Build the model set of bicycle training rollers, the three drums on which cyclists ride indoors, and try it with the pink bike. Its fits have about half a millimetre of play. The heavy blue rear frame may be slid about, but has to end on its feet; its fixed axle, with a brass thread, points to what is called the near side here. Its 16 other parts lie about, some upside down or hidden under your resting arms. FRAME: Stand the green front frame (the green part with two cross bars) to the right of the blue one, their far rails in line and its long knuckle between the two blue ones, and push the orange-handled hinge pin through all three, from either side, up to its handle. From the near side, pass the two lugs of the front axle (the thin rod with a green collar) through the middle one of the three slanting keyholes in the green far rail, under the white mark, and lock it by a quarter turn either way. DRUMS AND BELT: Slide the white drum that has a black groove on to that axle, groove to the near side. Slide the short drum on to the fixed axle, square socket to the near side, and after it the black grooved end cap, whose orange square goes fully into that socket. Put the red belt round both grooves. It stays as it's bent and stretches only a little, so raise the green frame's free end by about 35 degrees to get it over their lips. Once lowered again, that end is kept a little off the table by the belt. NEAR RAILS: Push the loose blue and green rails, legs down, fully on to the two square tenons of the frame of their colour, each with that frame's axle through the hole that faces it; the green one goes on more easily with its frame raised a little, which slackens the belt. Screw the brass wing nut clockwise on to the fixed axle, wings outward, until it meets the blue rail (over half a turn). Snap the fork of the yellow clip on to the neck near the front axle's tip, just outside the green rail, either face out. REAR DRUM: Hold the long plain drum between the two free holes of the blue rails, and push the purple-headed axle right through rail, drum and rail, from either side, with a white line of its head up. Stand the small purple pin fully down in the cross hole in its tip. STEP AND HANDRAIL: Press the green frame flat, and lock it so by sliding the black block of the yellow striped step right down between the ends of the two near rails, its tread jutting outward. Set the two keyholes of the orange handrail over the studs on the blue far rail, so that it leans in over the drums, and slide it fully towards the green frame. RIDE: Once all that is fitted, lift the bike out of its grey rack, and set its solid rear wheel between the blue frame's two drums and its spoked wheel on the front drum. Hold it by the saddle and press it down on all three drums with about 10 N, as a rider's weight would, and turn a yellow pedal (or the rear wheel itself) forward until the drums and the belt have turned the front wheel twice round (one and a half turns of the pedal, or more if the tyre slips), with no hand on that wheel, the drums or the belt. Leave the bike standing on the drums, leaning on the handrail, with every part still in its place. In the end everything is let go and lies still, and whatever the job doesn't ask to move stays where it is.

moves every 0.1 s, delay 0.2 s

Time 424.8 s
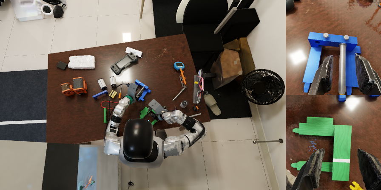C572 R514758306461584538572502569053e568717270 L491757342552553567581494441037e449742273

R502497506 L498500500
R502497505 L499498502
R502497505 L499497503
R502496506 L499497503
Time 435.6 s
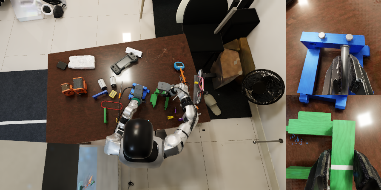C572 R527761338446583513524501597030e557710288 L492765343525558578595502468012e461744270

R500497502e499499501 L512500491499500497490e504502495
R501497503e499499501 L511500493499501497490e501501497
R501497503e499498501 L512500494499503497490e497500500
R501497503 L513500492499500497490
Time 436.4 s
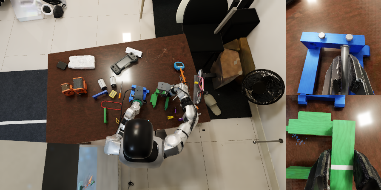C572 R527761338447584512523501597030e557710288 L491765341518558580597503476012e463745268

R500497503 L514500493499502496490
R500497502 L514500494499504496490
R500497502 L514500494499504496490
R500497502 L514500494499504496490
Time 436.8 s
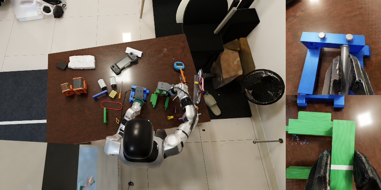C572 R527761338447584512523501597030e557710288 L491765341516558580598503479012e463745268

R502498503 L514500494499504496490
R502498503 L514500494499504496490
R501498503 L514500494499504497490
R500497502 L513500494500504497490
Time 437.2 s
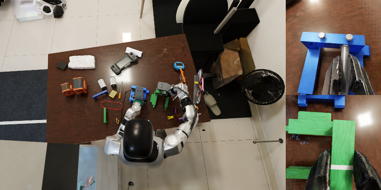C572 R527761338447584512523501597030e557710288 L491765341516558580598503479012e463745268

R500497502 L512500495500504497490
R499497502 L511500496499504497490
R500497502 L510500497499504497490
R500497502 L510500497499504497490
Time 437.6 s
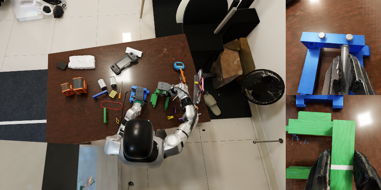C572 R527761338447584512524501597030e557710288 L492765340516558580598503479012e463745267

R500497502 L510500497499504497490
R500497502 L510500497499504497490
R500497503 L510500497499504497490
R501497503 L510500497499503498490
R501498503 L508500497
R500497502 L504500498
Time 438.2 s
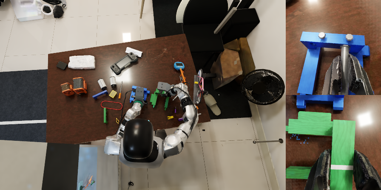C572 R527761338447584512524501597030e557710288 L493765340518558580597501477012e463745267

R500497502 L503500499
R500497502 L503500499
R500497502 L503500499
R500498502 L503500499
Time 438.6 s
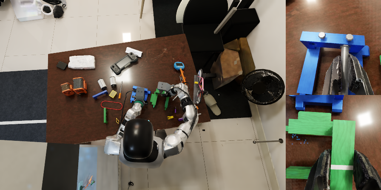C572 R527761338447584512523501597030e557710288 L493765339519558579597501477012e464745267

R500498503 L503500499
R501498503 L502500499
R501497503
R499497502
R499497502
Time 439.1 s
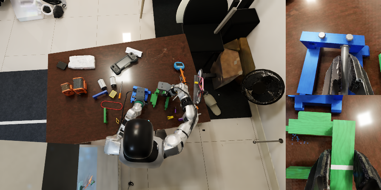C572 R527761338447584513524501597030e557710288 L494765339519558579597501476012e464745267

R494498502
R491498503
R491498503
R491498503500499501490
R491499503
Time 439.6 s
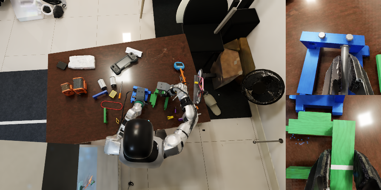C572 R525761338447584512524501597030e556710289 L494765339519558579597501476012e464745267

R493499503
R495500503
R495501503
R495502503
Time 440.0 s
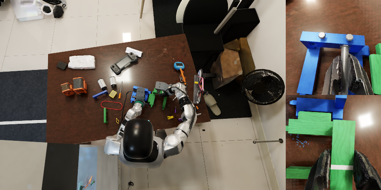C572 R523761339445583511523502597030e555710290 L494765339519558579597501476012e464745267

R496502504
R498500503
R499499503
R500498503
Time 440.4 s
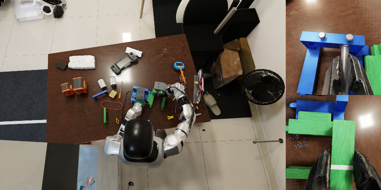C572 R521763339445583511523502597030e554711290 L494765339519558579597501476012e464745267

R500498503
R500498502
R500499502
R499498502
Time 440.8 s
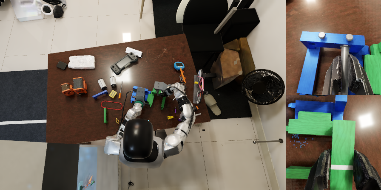C572 R521762339445583511523502597030e553711290 L494765339519558579597501476012e464745267

R500499502
R500499502
R500498502
R500498502
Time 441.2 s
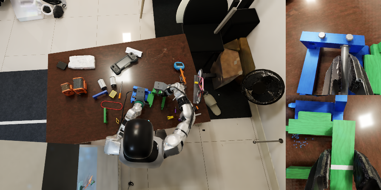C572 R521762339445583511523502597030e553711290 L494765339519558579597501476012e464745267

R499498501
R499498502
R499498502
R500499502
R500499502
R500499502
R501498502
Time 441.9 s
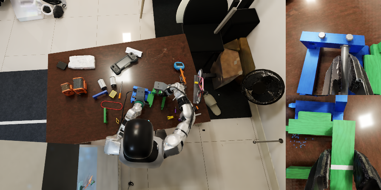C572 R521762339445583511523502597030e553711290 L494765339519558579597501476012e464745267

R501497502502500499490
R500497502
R500498502
hold
R501499502
R501499502
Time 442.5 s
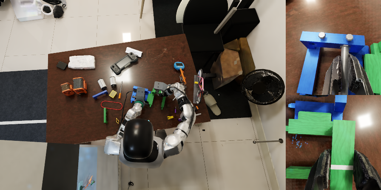C572 R521762339446583512523501597030e554711290 L494765339519558579597501476012e464745267

hold
hold
hold
hold
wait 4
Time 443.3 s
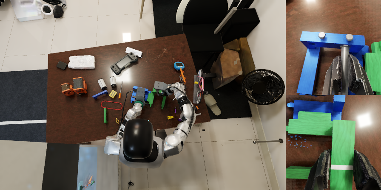C572 R521762340446583513523500597030e554710290 L494765339519558579597501476012e464745267

R500502499
R500504499
R500505499
R501507499
R501509498
R501510498
R501510498
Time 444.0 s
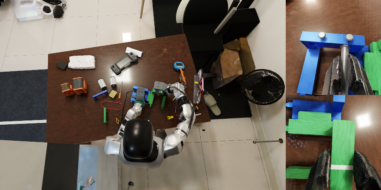C572 R521763340446583513522499597030e553711290 L494765339519558579597501476012e464745267

R502512498
R502511497
R502511497
R501510497
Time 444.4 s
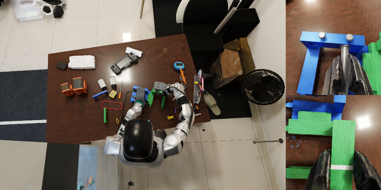C572 R521763340445582513521499598030e552711291 L494765339519558579597501476012e464745267

R502510497498502499490
R501510497498502499490
R501509497
R500509497
R501509497
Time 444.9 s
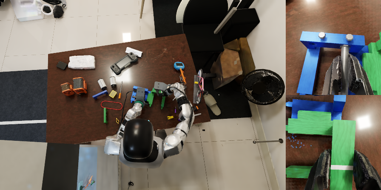C572 R521763340445582513522500598030e552712291 L494765339519558579597501476012e464745267

R501509497
R500508497
R500509497
R501509497
R501509497
R501508497
R501508497
R501507497
R502507497
R502506497
R502505497
R502505496
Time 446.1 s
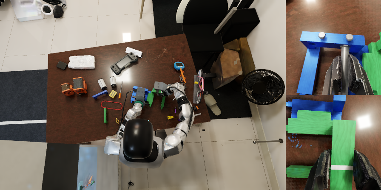C572 R521764340445582513522500598030e552712291 L494765339519558579597501476012e464745267

R502504496
R503504496
R503503496
R503503496
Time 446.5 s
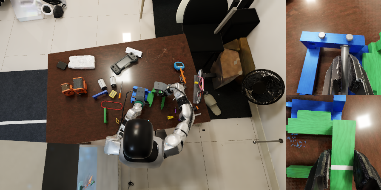C572 R521763340445583513522500597030e553711290 L494765339519558579597501476012e464745267

R504502497
R503501497
R503501497
R503501497
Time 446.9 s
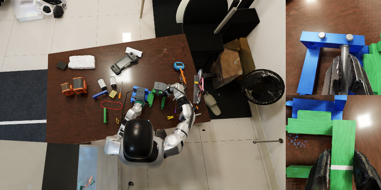C572 R521763340446583513522500597030e553711290 L494765339519558579597501476012e464745267

R503501498
R502502498
R502503498
R502504498
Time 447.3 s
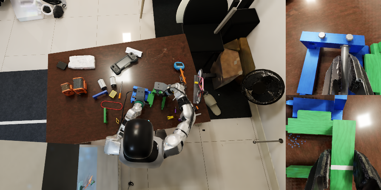C572 R521763340446583513522500597030e554711290 L494765339519558579597501476012e464745267

R502505498
R501506498
R501507498
R501507498
R501509497
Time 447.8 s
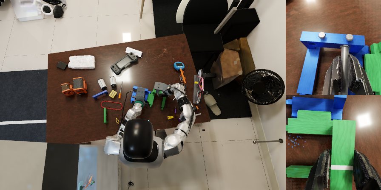C572 R522764340446583513523500597030e553711290 L494765339519558579597500476012e464745267

R501510498
R501508498
R502506498
R501505498
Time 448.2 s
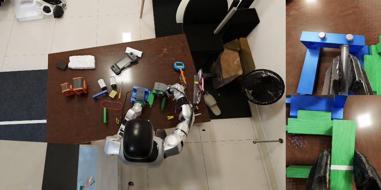C572 R522765340446583512523500597030e553712290 L494765339519558579597500476012e464745267

R501505498
R501505497
R501505498
R501505498
R501505498
R501505497
R501505498
R501505498
R501505498
R501505497
R501505497
R502506496498501498490
R502506496
R502506496
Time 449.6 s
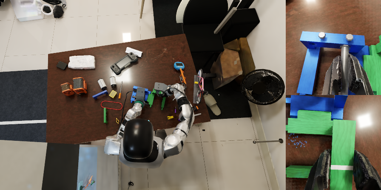C572 R522765340446583513523500597030e552712290 L494765339519558579597500476012e464745267

R501506497
R501505497
R502505497
R501505497
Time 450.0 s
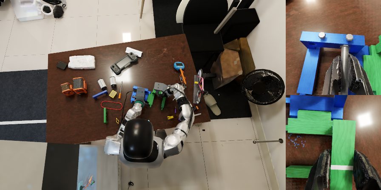C572 R522765340446584512523501597030e552712290 L494765339519558579597500476012e464745267

R501505497
R501505497
R501505497
R501505496
R501505497
R501505497
R502505497
R501505496
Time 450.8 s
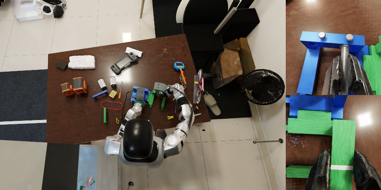C572 R522765340447584512523500597030e552712290 L494765339519558579597500476012e464745267

R501505497
R501504498
R501504498499500498490
R500503499
R500503499
R500502500500501498490
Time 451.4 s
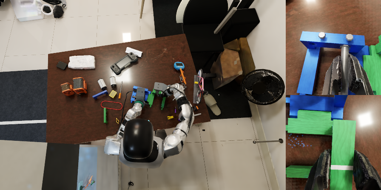C572 R521766340447584512523501597030e552712290 L494765339519558579597500476012e464745267

R500502500
R500502499
R501502499
R501502499
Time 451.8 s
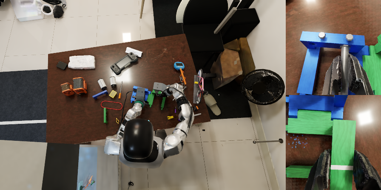C572 R521766340449585512523500597030e552712291 L494765339519558579597500476012e464745267

R501502499
R502502499
R502503499
R502503499
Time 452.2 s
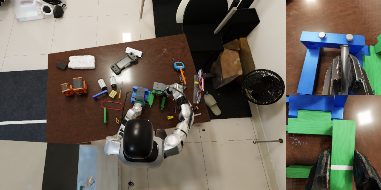C572 R521766340449585512523500597030e552712291 L494765339519558579597500476012e464745267

R502503499
R502502499
R502502499
R502503499
R502502499
R502502499
R502502499
R502502499499500500517 L501500500500500500520
R502503499499500500517 L500500500500500500520
R502502499499501500514 L499500500500500500515
L494501502
R500501498 L494502502
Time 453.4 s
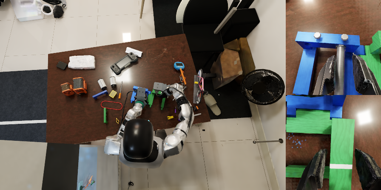C572 R522766340449585513524500597045e552712291 L496764339522558579597499474029e464745267

R501501499 L493502502
R501501499 L493502501
R501502499 L493502501500498502500
L493502501500498502500
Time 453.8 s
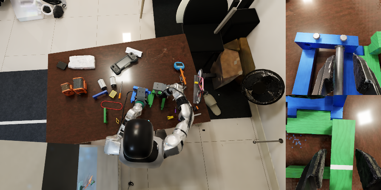C572 R521766340449585512524500597046e552712291 L496764339523557579596498474030e464745267

R506492497 L491496493
R512482496 L488490485
R510471493502501505500 L484479497502502500500
R503465491504503511500 L482470513504507498500
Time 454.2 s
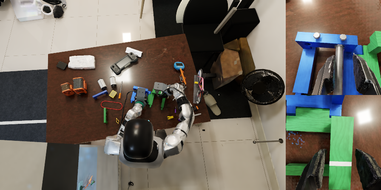C572 R525764340450586513524499597046e555711289 L495762336523557579596498474030e463745268

R496469489506504515500 L477473525503507497500
R491475488507505517500 L473480527501506497500
R490482491506504514500 L476490521499503498500
R490488488506506515500 L469500517497498500500
